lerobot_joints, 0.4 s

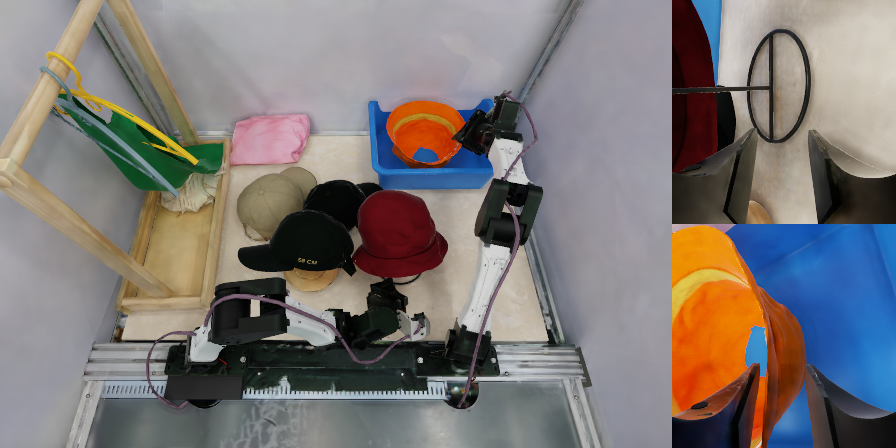R joints -14 139 121 -22 -18 23, 633 -401 115, 79 13 -60, -24 -83 -49, 38. L joints -85 120 57 34 -36 43, 169 -160 54, 66 -64 -38, -58 -12 -81, 39. Camera -166 -38 983, 50 2 -87, 1 -100 -2
{"right_j1.pos": -14.2, "right_j2.pos": 139.1, "right_j3.pos": 121.5, "right_j4.pos": -21.5, "right_j5.pos": -18.2, "right_j6.pos": 22.7, "right_grip.pos": 42, "left_j1.pos": -85.0, "left_j2.pos": 120.0, "left_j3.pos": 57.5, "left_j4.pos": 34.2, "left_j5.pos": -36.5, "left_j6.pos": 42.7, "left_grip.pos": 43}

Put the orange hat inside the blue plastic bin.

{"right_j1.pos": -15.8, "right_j2.pos": 126.2, "right_j3.pos": 117.0, "right_j4.pos": -30.2, "right_j5.pos": -19.3, "right_j6.pos": 21.7, "right_grip.pos": 60, "left_j1.pos": -85.0, "left_j2.pos": 120.0, "left_j3.pos": 57.5, "left_j4.pos": 34.2, "left_j5.pos": -36.5, "left_j6.pos": 42.7, "left_grip.pos": 44}
